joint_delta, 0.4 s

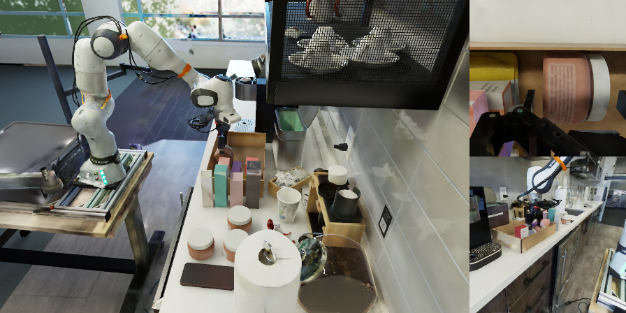R joints 5 9 6 -128 -1 136 9, 530 97 91, -2 0 -100, -2 100 0, 87. Camera 729 -1108 862, -10 83 -55, 99 12 0

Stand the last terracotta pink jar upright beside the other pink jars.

R499508499482497539500460
